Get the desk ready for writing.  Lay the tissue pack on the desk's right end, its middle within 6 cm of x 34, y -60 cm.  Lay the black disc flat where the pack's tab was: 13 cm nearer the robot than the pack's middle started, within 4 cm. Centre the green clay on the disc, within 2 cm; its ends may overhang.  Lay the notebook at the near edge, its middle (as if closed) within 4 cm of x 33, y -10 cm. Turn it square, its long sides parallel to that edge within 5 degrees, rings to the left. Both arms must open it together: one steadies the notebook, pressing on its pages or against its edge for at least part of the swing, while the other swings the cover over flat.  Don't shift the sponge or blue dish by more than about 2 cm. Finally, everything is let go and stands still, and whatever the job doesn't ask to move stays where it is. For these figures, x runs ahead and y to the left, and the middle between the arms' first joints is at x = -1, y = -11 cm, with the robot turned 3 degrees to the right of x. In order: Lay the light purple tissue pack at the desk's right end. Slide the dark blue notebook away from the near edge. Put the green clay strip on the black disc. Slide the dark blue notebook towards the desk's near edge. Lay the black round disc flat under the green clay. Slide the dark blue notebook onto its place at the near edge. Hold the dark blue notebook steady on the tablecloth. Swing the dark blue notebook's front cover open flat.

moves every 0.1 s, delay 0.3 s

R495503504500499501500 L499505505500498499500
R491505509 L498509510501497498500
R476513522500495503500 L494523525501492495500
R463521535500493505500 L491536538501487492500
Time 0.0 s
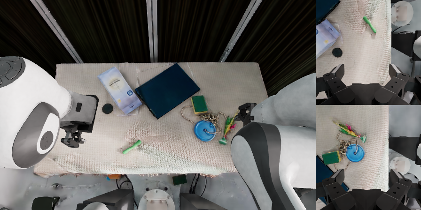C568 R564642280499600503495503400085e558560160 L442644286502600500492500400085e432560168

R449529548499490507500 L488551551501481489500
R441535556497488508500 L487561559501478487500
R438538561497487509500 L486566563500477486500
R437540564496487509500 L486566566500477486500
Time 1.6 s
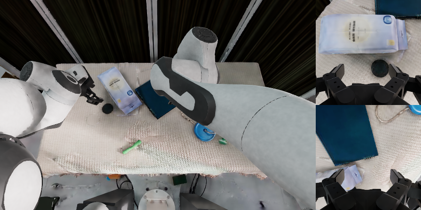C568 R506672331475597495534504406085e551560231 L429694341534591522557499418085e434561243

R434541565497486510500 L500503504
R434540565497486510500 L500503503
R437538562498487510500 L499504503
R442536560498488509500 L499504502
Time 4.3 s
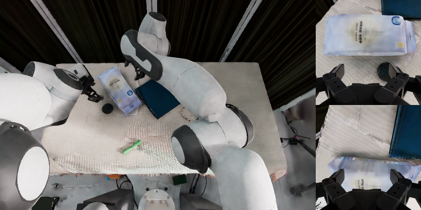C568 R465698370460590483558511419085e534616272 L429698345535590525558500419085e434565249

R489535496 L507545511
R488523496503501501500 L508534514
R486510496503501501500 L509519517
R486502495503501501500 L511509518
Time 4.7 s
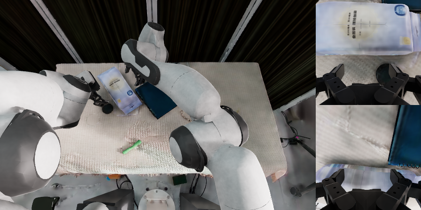C568 R463710368460590482558509419085e533620273 L431710344535591524558500419085e434569255

R487500494 L511503517
R488500494 L511502515
R491500494 L509502511
R493499494 L508502510
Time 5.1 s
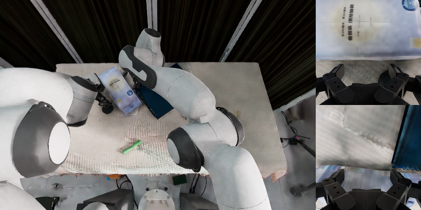C568 R460714366460590482559510420085e532622273 L434716347535591524558500418085e434574260

R494495494 L508498509
R494492494 L508494508
R494481494 L508484508
R494472494 L508474508
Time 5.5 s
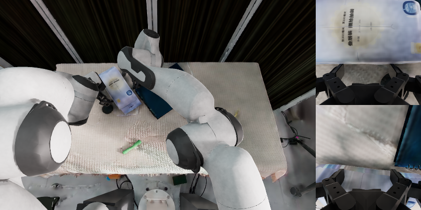C568 R459714366460590483559511420085e531622272 L434716348535591524557500418085e435574261

R495463493 L508465507
R495459492 L509458505
R497465489 L510461502
R498473486497502499500 L511467498
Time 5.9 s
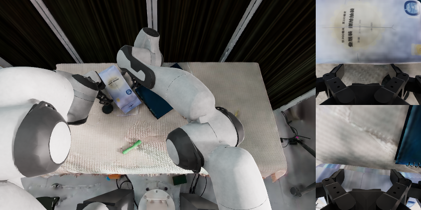C568 R458710367459590485559513420085e532619272 L434713349534591525558501419085e435573259

R499484484496502499500 L511477495497501498500
R499492483496502499500 L511484495497501498500
R498496484496502499500 L511489495497501498500
R498497485496502499500 L511490496498501498500
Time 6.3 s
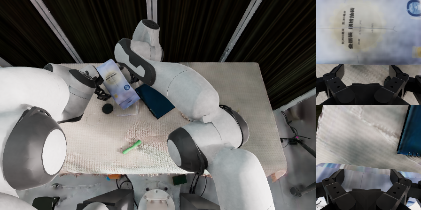C568 R458701369459590487558515420085e532615271 L434706351533591527558503419085e435570256

R498496486497502499500 L511490497
R498496486497502499500 L511489498
R498496487497501499500 L510490498
R497499487 L509492498
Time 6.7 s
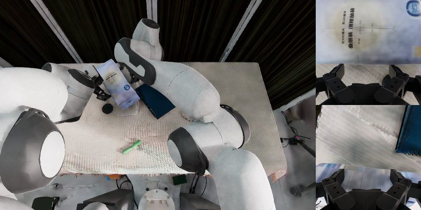C568 R458701368459590486558514420085e532614271 L434705350533591526558502419085e435569255

R496503489 L508495499
R495507489 L508498499
R495509490 L507499500
R495509491 L507499501
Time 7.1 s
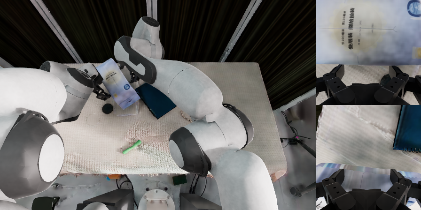C568 R458698367459590486557513419085e533611270 L435703350534591525558501418085e436568254

R495508491 L507499501
R495508492 L507499502
R495508492 L507499502
R494508492 L506499502
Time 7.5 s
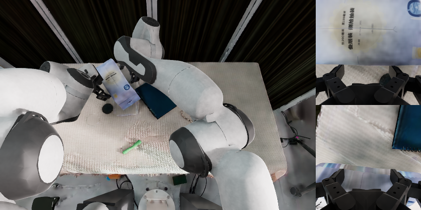C568 R459698367460590486558513419085e533610270 L435703350534591525558501418085e436568253

R494508492 L506499502
R494508492 L506499502
R494508492 L506499502
R494508492 L506499502
R494508492 L506499502
R494508492 L506499502
R494508492 L506499502
R494508492 L506499502
R496504491 L508495501
R499501490 L510492500
R503491486 L519482499
R506482481 L527473498
R517471476 L539462493
R525463471 L549453489
R541467463498502501500 L562456483500503499500
R552473456498506502500 L572462478500507499500
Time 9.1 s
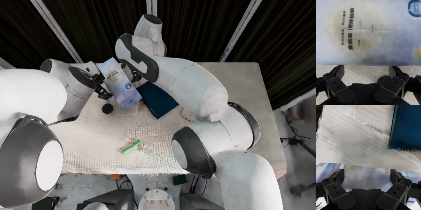C568 R463693366460591486557512419085e536603268 L439698349534591524558500418085e437565249

R560487451498509503500 L579474474500510499500
R563497448499511504500 L582485473500512499500
R564504448499512504500 L583493473501513499500
R563507449500513504500 L582496475501513499500
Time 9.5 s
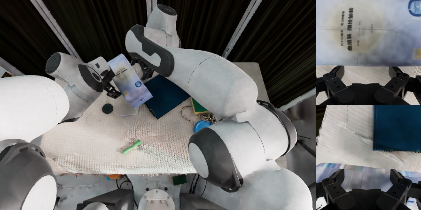C568 R480681361462592487554511416085e544587262 L456687344535591522554500416085e440560241

R562506452501513504500 L582497477502513500500
R561505454502513504500 L582497478502512500500
R560504456502513503500 L583496479503512500500
R560503458503512503500 L583496480503512500500
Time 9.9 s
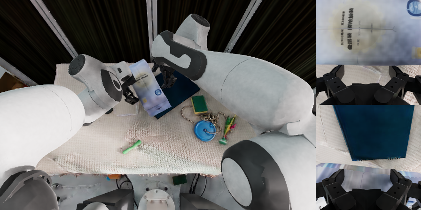C568 R502681350460591489544509411085e553573252 L476686337538591516544498410085e444558236

R559502460503512503500 L583496481503512500500
R558502462503512503500 L583497483503512500500
R559501465503513503500 L585498485503512499500
R559501467503513502500 L586499487503513499500
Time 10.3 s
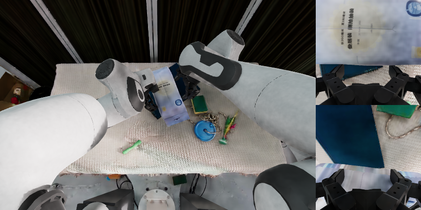C568 R526682338459591494532509406085e559564240 L498686328540591511532497405085e448558235

R560501469504513502500 L587502488503513499500
R560500470504512502500 L588505488503513499500
R560500471504512502500 L589507488502512499500
R560499472504512502500 L590507488502512499500
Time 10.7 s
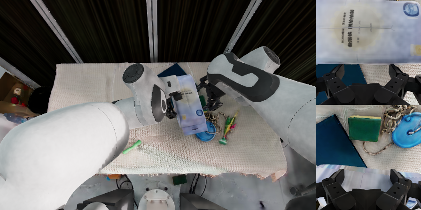C568 R549682327458591499520508402085e563558230 L520684320541591506520498402085e453559234

R560499473504512502500 L591508488502512499500
R560499473503512502500 L591508488501513498500
R561499474503512503500 L592508487501513498500
R561499474503511503500 L592508486500513498500
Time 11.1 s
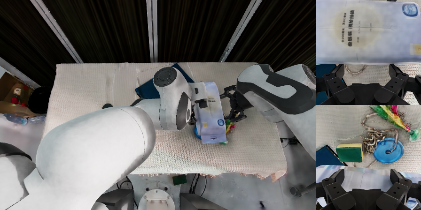C568 R574682315459591506505509401085e567555221 L545683312541591501506499400085e461562236

R561499474502511503500 L593509485500513498500
R561498474502511503500 L594509484499513498500
R562498475502510502500 L595511483499513498500
R562499475501510502500 L595512482498513498500
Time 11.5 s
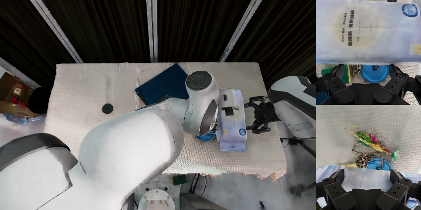C568 R594683306461591513493511401085e570554216 L564683307540591498494500400085e468567238

R558505478501509502500 L591520484498512497500
R554512482501508503500 L587527486498511497500
R543526490501504503500 L575539489498507497500
R534538497500501503500 L565549492498503497500
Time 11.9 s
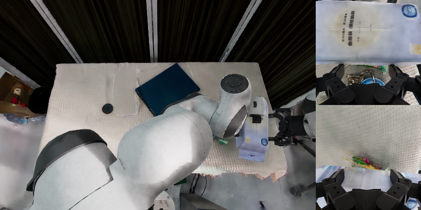C568 R618683293464591520477512403085e574554214 L589683299539592492479501402085e480576241

R522549504500499504500 L553556497498501497500
R515557509500498504500 L544558501499499496500
R512554511501498503500 L535550504500499495500
R511548512501498502500 L529541506500498495500
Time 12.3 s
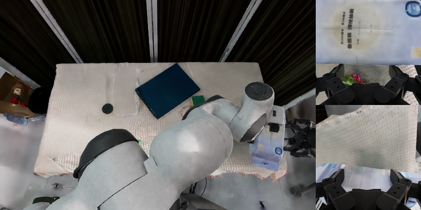C568 R632689286465591522472512405085e580557217 L604693293537592488472499404085e489587244

R510539512 L526530507501498494500
R509532512 L523522508501498494500
R508528512 L522519509501498494500
R507527511 L521518508501498494500
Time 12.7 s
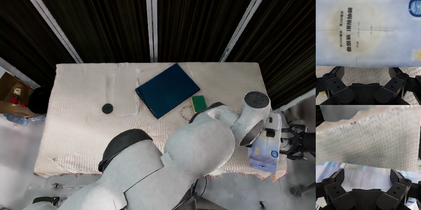C568 R635701285463591520472510404085e586561225 L607706292535593487471497404085e495596246

R505528511 L520519508501498494500
R504528511 L519521508501499494500
R503528511 L518520507501499494500
R503527511 L518519507502499494500
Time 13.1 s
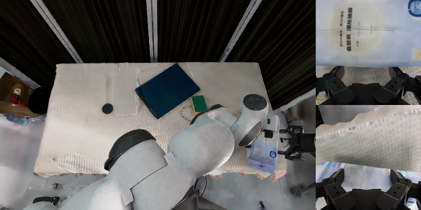C568 R636705285463590520472510404085e588563229 L608710292536593487472497404085e496600247

R503522510 L517515507502499494500
R503518510 L517511507502499494500
R502514510 L517507508502499494500
R502512510 L517505508502499494500
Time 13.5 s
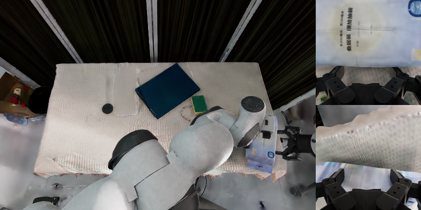C568 R637709285463590520473510404085e590565231 L608714292535593487472497404085e497602247

R502512510 L517505508501499494500
R501512510 L516506507501499494500
R500512508 L515506506501500495500
R499511507 L513504504501500495500
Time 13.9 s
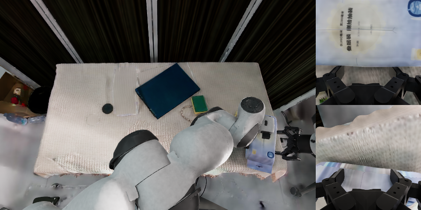C568 R637710285463590521473511404085e591566232 L609715293536592487472497404085e497603247

R498510506 L512504504501500495500
R497509506 L512504504501500495500
R497509506 L512504504500500495500
R497509506 L512504503500500495500
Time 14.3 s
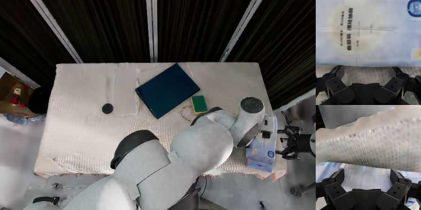C568 R638711286463591521473511404085e591567233 L610716293537592488473498404085e498604248

R497509506 L512504503500500495500
R496509506 L511504503500500496500
R496509506 L511504503500500496500
R496509506 L511504503500500496500
R496509506 L511504503500500496500
R496509506 L511504503500500496500
R496509506 L511504503500500496500
R502508504 L505503505500500496500
R509507502 L499502507500500496500
R516503500 L491498509500500496500
R523500498 L482494511500500496500
R521481498 L481475511500500496500
R519463497 L481457509
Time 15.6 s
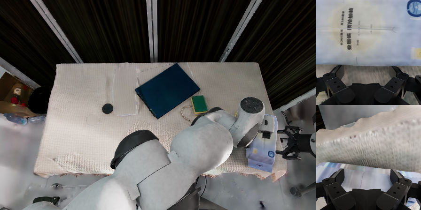C568 R639711286463591521473511404085e592567233 L610715293537592488473499404085e498604248

R504450507500495498500 L471440511501502499500
R490440518499493495500 L459432512501504501500
R470456534499489491500 L432453520501507505500
R453475545498485488500 L410476528502510507500
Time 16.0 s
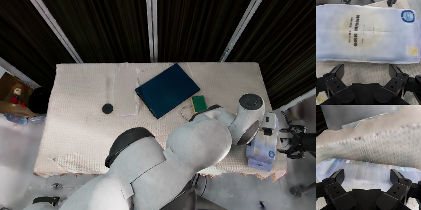C568 R641706287462590522473513404085e591566232 L610707296541591490474501404085e495599248

R443495550497483486500 L394499534503511509500
R443508551497483484500 L388511535504512509500
R447513551498483483500 L388514532504513509500
R452512552499483482500 L391512529504513509500
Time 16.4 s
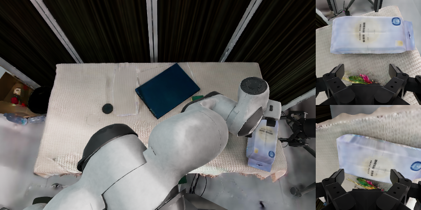C568 R631693299465592519486515402085e583561227 L600690302540591490468503405085e486586247

R457512553499483482500 L393508528504513509500
R459513556500484482500 L394506528504513508500
R460514561500484483500 L394505528504513508500
R460514566500483483500 L394506528504513508500
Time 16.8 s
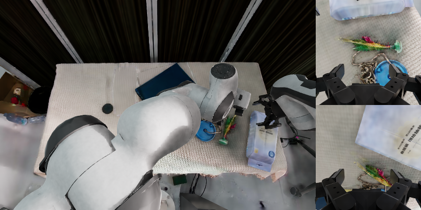C568 R607694318476596511511514402085e575561232 L569692315531595491457506410085e474578250

R460515569500483483500 L395506528504513508500
R460516572501483483500 L397506527504514508500
R460517574501483483500 L398506526504514508500
R460517575502483483500 L399506525503513508500
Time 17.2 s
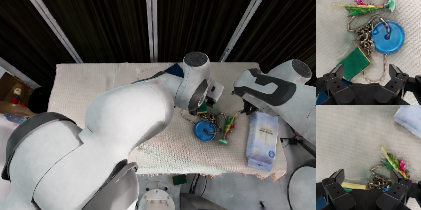C568 R589695333488599507532510406085e568564239 L543692326524597494447507416085e465573250

R460520576501483483500 L399506525503513508500
R460522576501483483500 L400506525503513507500
R466530570500489487500 L400506525503513507500
R472537565500494490500 L401506524503513507500
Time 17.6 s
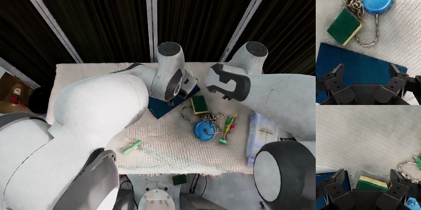C568 R570698351501600507551506414085e561571249 L517692337516599497437508423085e458570251

R486536552500498493500 L401507524503513507500
R498532542500500494500 L402507524503513507500
R509521530500501495500 L403507524503513507500
R514512521500501495500 L405507525503513507500
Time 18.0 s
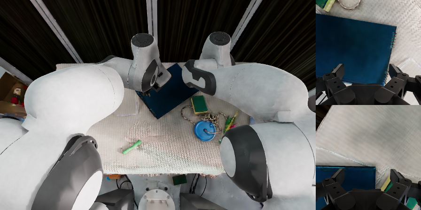C568 R555704365506599508560503420085e554580259 L494693347510599500429508430085e452569252

R515505516500501495500 L406507528504514506500
R515502512500501495500 L407508531504514506500
R514501511500501495500 L407510534504513506500
R514502510500501495500 L407513535504513506500
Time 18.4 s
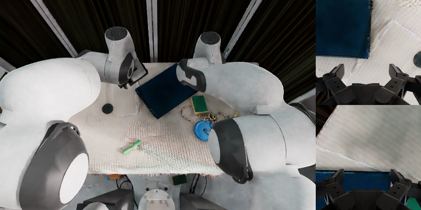C568 R553710371507599508560502420085e552588265 L465692356503600504420505440085e444569254

R512503508500501496500 L412515535504513506500
R507504506 L416516533504512506500
R502503503 L434516526503510505500
L449515520502508504500
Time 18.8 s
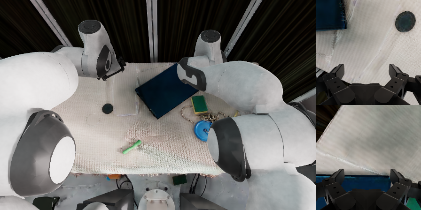C568 R555710373510599508560500420085e552589265 L443691365498600509414503449085e439571257

L468515512501506502500
R500498499 L480514506500504502500
R501498499 L485513502499503501500
R501498498 L486512500
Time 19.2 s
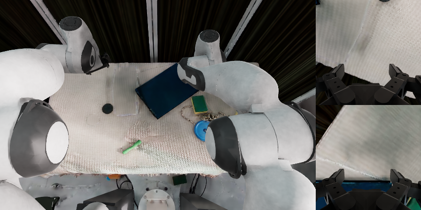C568 R556711374512599508559499419085e552591266 L425692373495599513410501456085e434574261

R501499498 L486512500
R500499498 L486512499
R500499498 L487511499
R500499498 L489508499
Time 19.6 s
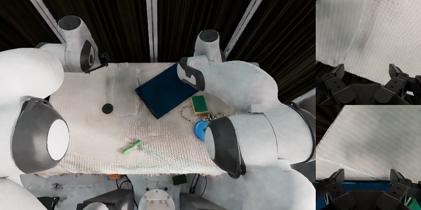C568 R556711375512599508559499419085e551591266 L425692374495599513410501457085e433575262

R500499498 L494504500
R500499498 L498500501
R500499498 L501498501
R500499498 L502498501
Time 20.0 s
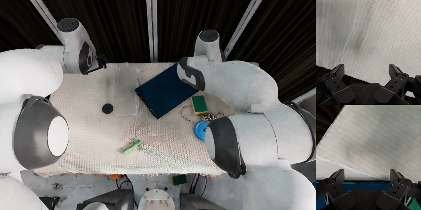C568 R556711375512599508559499419085e551591266 L421695373494599512409500458085e432576263

R500499498 L502498500
R500499498 L502499499
R500499498 L502500498
R500499498 L502500498
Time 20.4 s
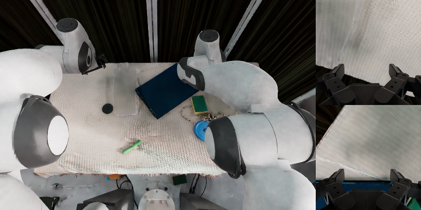C568 R556711375512599508559499419085e551591266 L421695374494599512409500459085e432577263

R500499498 L502500498
R500499498 L501500498
hold
hold
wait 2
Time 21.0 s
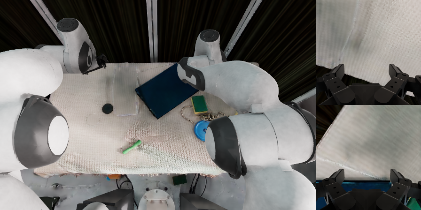C568 R556710374512599508559499419085e552591266 L421695374494599512409500459085e432577263

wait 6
R498508502
R497515503
R495523504
R495530505
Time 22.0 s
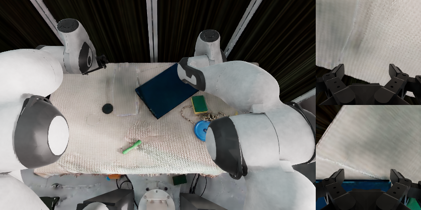C568 R556710374512599507559499419085e552591266 L421696373494599512409500459085e432577263

R495530506
R495528508
R497520511503501500500
R498513512504501500500
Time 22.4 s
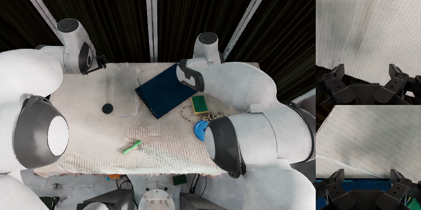C568 R555715372511599505560497420085e551592267 L421695373494599512409500459085e432576263

R499508513504501500500
R499507513504501500500
R497506511503502500500
R495506509503502500500
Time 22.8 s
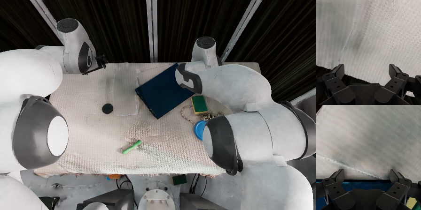C568 R554719371511599505560497420085e551594268 L421695373494599512409500459085e432576263

R492506505
R489505503
R488504501
R487504498502502499500
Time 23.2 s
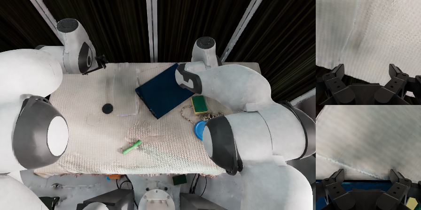C568 R554719372511599506560499420085e551594268 L421695373494599512409500459085e432576263

R485503495502503499500
R482503492502503499500
R476502487501504499500
R471500482501505499500
